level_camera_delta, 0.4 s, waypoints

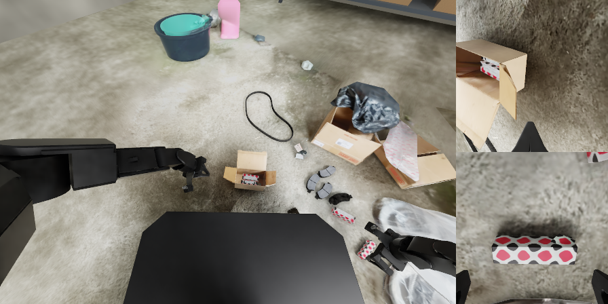R 552 707 -20, -1 100 0, 78 1 62, 98. L -103 617 260, 58 82 -3, -82 58 3, 0. Base. Camera 773, -2 86 52, 100 2 0

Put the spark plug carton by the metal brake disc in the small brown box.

R507500501501502499502 L500500500500500500500 B500500500
